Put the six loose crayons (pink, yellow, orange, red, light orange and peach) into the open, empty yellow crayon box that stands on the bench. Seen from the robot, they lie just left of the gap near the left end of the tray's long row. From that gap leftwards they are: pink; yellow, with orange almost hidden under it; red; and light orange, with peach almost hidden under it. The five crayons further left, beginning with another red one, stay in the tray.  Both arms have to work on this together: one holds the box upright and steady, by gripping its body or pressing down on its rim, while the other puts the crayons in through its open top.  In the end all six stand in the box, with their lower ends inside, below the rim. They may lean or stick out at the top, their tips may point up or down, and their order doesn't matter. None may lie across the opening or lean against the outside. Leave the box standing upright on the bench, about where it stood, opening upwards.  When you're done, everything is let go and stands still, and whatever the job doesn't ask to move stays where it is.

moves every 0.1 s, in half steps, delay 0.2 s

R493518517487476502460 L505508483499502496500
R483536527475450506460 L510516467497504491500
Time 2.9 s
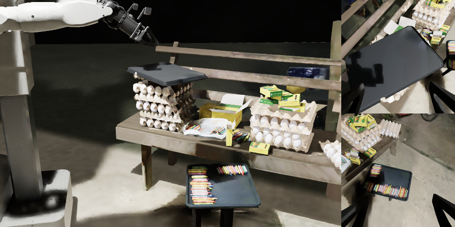C520 R488562622582558505517485403089e337536600 L461568764575562522515517403089e314536731 E500560

R477550528466434506462e530468351 L512522453496506489500
R478554508460430505483e546458344 L509530447494508491500
R479556515459424505500e562448346 L509528449494506491500
R475560528456418506500e576442357 L510524453494506491500
R472566532454414508500e587436373 L513524451494506491500
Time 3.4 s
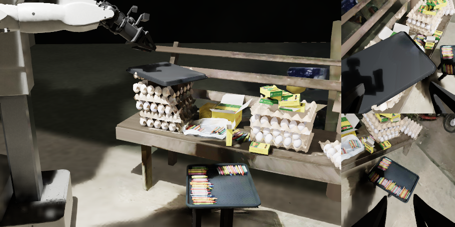C520 R485570632574563526552471420037e343532584 L464572756581556517511514402089e313537728 E500560

R473566524452414508500e597434389 L513526449494506491500
R477562514452416506500e601436410 L511526449494506491500
R484556509455420504500e601442436 L511524449494506491500
R492546509459426503500e595452466 L511524449494506491500
R498538514465432504500e589462489 L513524451494506491500
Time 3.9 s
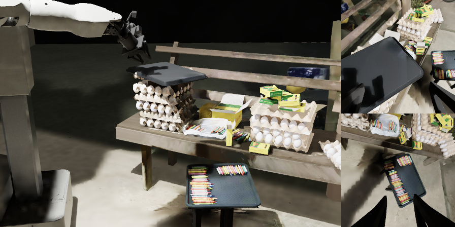C520 R476585643547577544588460476037e359522567 L467577745586549511506511401089e313537725 E500560

R496536522467436502500 L513524449494506491500
R495536528469438503500 L513522451494506491500
R495536528471440503500 L513520449494506489500
R497534530471442503500 L515522450494506489500
R494534535471442503500 L515522450494506491500
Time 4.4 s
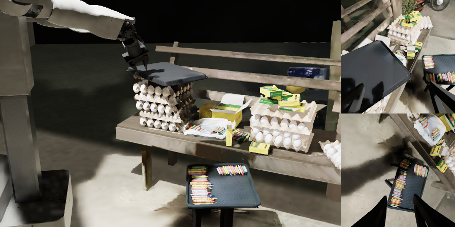C520 R471597649519590539585466539037e378515568 L468583735591542504501507400089e313537722 E500560

R491534541473440505500 L517518452494506491500
R491536541473440505500 L519514452494506489500
R491536539473442503500 L519516452494506489500e521500498
R491536541473442503500 L517518450494506491500e520500500
R486538542473440505500 L517518452495506491500
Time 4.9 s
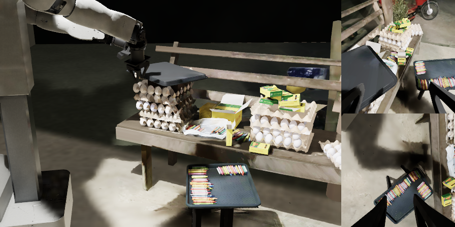C520 R467608657498598519552485584037e392513582 L471588723594534496495503400089e316537719 E500560

R486540542471440505500 L517518462496506489500
R488538547471440505500 L517518460496506489500
R494520533484464501500 L513510470497504493500
R500500520496490499500 L510500479
R505496497 L507494493
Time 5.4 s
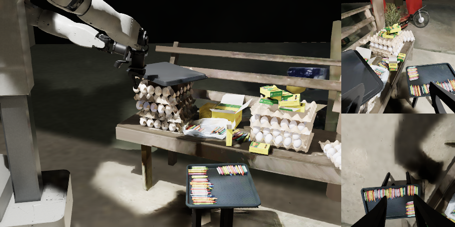C520 R463619667491599492506508599037e400512600 L473594714596527490490502401089e319537719 E500560

R507502475 L508492499
R504504478 L508494499
R502502486 L506494499
R500502490 L502496498
R499502492
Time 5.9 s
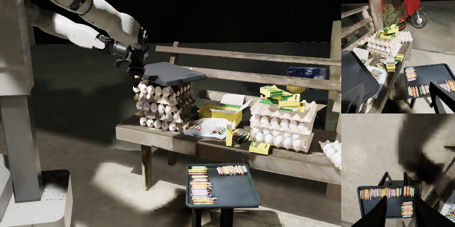C520 R463618668491599494506507600037e401512603 L474593713596526490489501401089e320537718 E500560

R499502492
R499502492
R499502494
R499502492
R499502492
R499502492
R499502492
R499502492
R501502492
R501502494
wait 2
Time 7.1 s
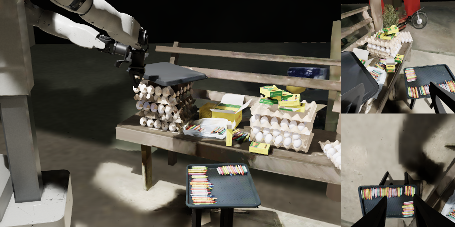C520 R463618667491599493507507600037e401512603 L474593713596526490489501401089e321537718 E500560

R500514502e500514500 L500514500e500514498
R500528500e500528500 L500530500e500528498
R498540500e500540500 L500540500e500540500
R498544502e500544500 L500544498e500544500
R500546500e500546500 L500544498e500544500
R500546500e500546500 L500544498e500546500
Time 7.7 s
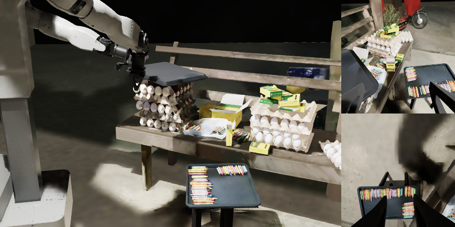C520 R464623667491599493507507599037e401516603 L474597713596526490490501401089e321542717 E500560

R498546500e500546500 L500546498e500544500
R498544500e500544500 L500546500e500544500
R498544500e500544500 L500544498e500544500
R498546500e500546500 L500546498e500546500
R498546498e500546500 L498546498e500546500
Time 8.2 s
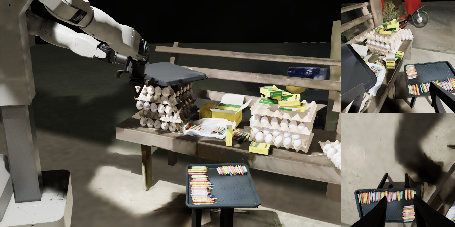C520 R464631667491599493507507599037e401525603 L474606713596526490490501401089e321550717 E500560

R500546500e500546500 L498546498e500546500
R500546500e500546500 L498546498e500544500
R498546500e500546500 L500544500e500544500
R498546502e500544500 L500544498e500544500
R498546502e500546500 L500544498e500544500
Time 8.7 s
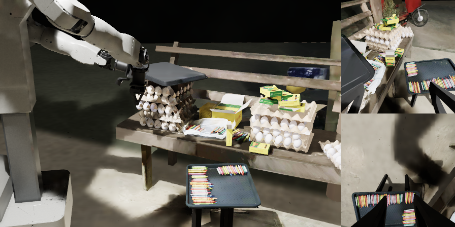C520 R464640667491599493507507599037e401534603 L474615713596526490490501401089e321559717 E500560

R500544500e500546500 L500546500e500546500
R500546502e500546500 L500546498e500546500
R498546500e500546502 L500546498e500544500
R500546500e500544502 L500544498e500544500
R500546502e500544500 L500544498e500544500
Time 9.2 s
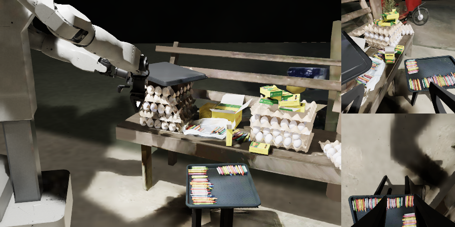C520 R464649667491599493507508599037e401543603 L474624713596526490490501401089e321568717 E500560

R498546502e500546500 L500546500e500546500
R497544504e500546500 L498546498e500546500
R498546502e500546500 L500544498e500544500
R500546500e500544502 L500544498e500544500
R500546500e500546502 L500546498e500544500
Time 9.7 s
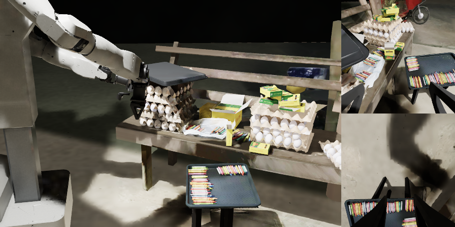C520 R464658667491599493507508599037e401552603 L474632713596526490490501401089e321577717 E500560

R498544502e500546500 L500546500e500544500
R497544504e500546500 L498546498e500546500
R498546502e500546502 L498546498e500546500
R500546500e500546500 L500546498e500546500
R498546500e500546500 L500544500e500544500
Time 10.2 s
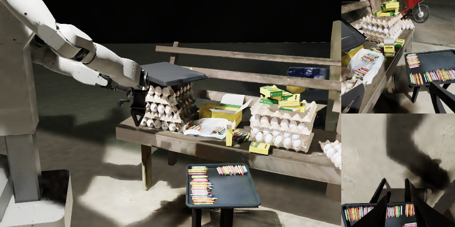C520 R464666667491599493507508599037e401560603 L474641713596526490490501401089e321585717 E500560

R498546500e500546500 L500544500e500544500
R498546500e500544502 L500544498e500544500
R498546502e500546502 L500546498e500546500
R498546502e500546500 L500546498e500546500
R498546500e500546500 L498546498e500546500
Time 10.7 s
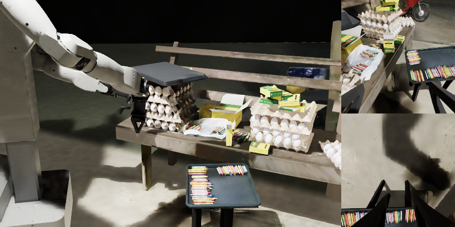C520 R464675667491599493507508599037e401569603 L474650713596526490490501401089e321594717 E500560

R500546500e500546500 L498546498e500544502
R500546500e500544502 L498546498e500544500
R498546502e500546500 L500544500e500546500
R498546502e500546500 L500544500e500546500
R498546502e500546502 L500546500e500546500
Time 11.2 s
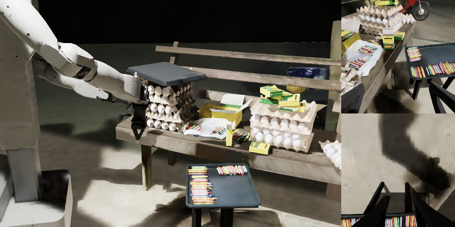C520 R464684667491599493507508599037e401578603 L474658713596526490490501401089e321603717 E500560

R500546500e500546502 L500546500e500544500
R498546502e500546502 L500544498e500544500
R498546502e500546500 L500546498e500546500
R497546504e500546500 L500546498e500546500
R498546502e500546502 L498546500e500546502
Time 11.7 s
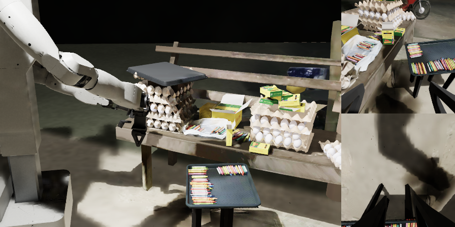C520 R464692667491599493507508599037e401586603 L474667713596526490490501401089e321612717 E500560

R500546500e500544500 L498546498e500544500
R498546500e500544500 L500544500e500544500
R498544502e500546500 L500544500e500544500
R498546502e500546502 L500544500e500544500
R498546500e500546500 L500544500e500546500
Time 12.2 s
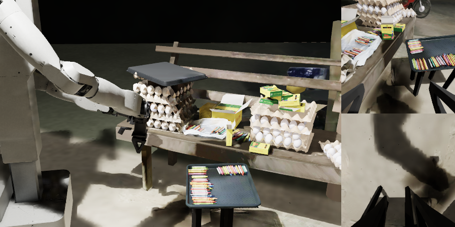C520 R464701667491599493507508599037e401595603 L474676713596526490490501401089e321620717 E500560

R498546500e500546500 L500544498e500546500
R498546502e500546500 L500546500e500546502
R498546502e500546502 L500546500e500544502
R498546500e500546502 L500544502e500544500
R498534500e500532500 L500532502e500532500
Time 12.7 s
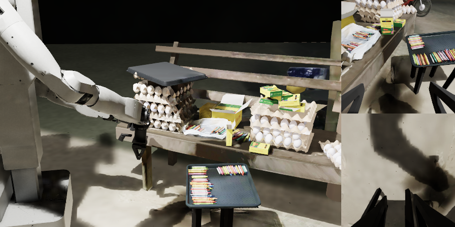C520 R464710667491599493507508599037e401603603 L474685713596526490490501401089e321629717 E500560

R498522502e500522500 L500522500e500522500
R497512504e500514500 L500512498e500514500
R497510504e500512500 L500508498e498512502
R498512502e500512500 L500508500e500512500
R497510504e500510500 L502506502e500510500
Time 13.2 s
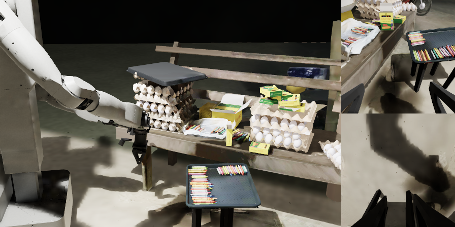C520 R464714666491599493507508599037e401608603 L474690713596526490490501401089e321633717 E500560

R497508504e500510500 L500506500e500510500
R497510504e500510498 L500506498e498512500
R495510505e500512498 L502506500e498514500
R497510504e500512500 L500510500e500514500
R497510504e500510502 L500508498e500510500
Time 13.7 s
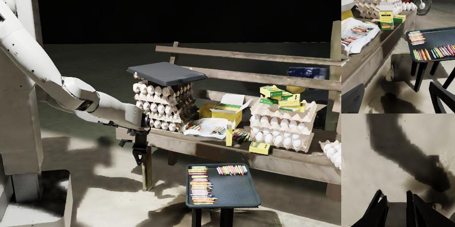C520 R464716666491599493507508599037e401609603 L474691713596526490490501401089e321634717 E500560

R497508504e500510500 L500508498e500510500
R497508504e500510500 L500508500e498512502
R495510505e500512498 L502508500e498514500
R497512506e500514500 L502510500e500514500
R499506506e502508500 L500506500e498510500
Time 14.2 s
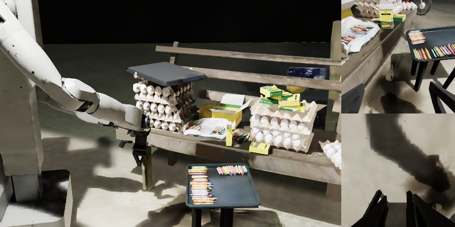C520 R464717666492599493507508599037e401610603 L473692713596526490490501401089e321635717 E500560

R497504506e500506500 Le498508502
R497504506e500506498 Le498508500
R497504506e500506498 Le498508500
R497502506e500506498 Le498508502
R497502506
R497504506
R497504506
R495504505
R495504505
R497504506
R495504505
R495504505
R495504505
R495504505
R495504503
R495504505
R497504504
R497504504
R497504504
R497504506
R497504506
R497502506
R497502506
R497504506
R497504504
R497502506
R497502506
R497504506
R497504504
R497504506 B505500500
R497502506 B510499500
R497502506 B514499500
R497502506 B518499500
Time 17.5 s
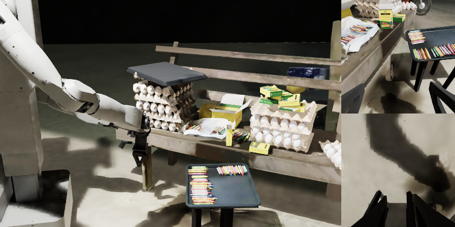C520 R464717665491599492507508599037e402611603 L474692713596526490490501401089e322636717 E500560

R497504504 B520498500
R497504504 B520498500
R497502504 B520498500
R497502506 B520498499
R497504504 B520498499
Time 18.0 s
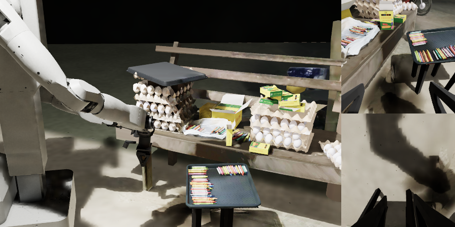C520 R470717666491599492507508599037e407611604 L479692714596526490490501401089e327636718 E500560

R498504502 B520498500
R497504504 B520497500
R497504504 B520497500
R497502504 B520497500
R497502504 B520497499
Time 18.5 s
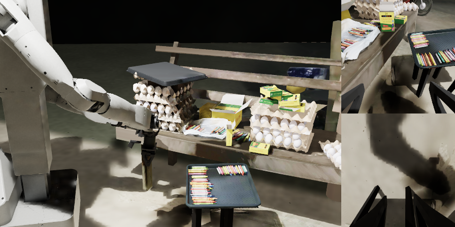C520 R476717667491599492508508599037e413611604 L485692715596526490490501401089e333636719 E500560

R497504504 B520498499
R498504502 B520498500
R497504504 B520498500
R497502504 B520497499
R497504504 B520497500
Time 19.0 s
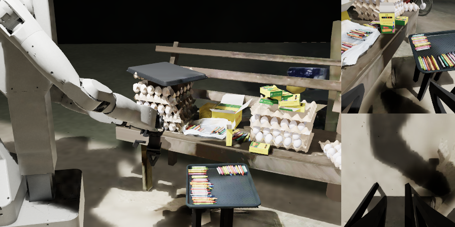C520 R482717667491599492508508599037e419611605 L491692715596526490489501401089e339636720 E500560

R497504504 B520497500
R497504504 B520497499
R497502504 B520498500
R497502504 B520498500
R497502504 B520498500
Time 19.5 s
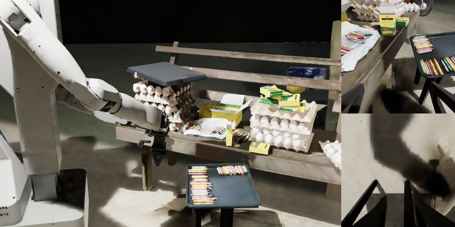C520 R488717668491599492508508599037e425611606 L498692716596526490489501401089e345636720 E500560

R498504502 B520498499
R498504502 B520497499
B520497500
R499502504 B521497500
B521497499
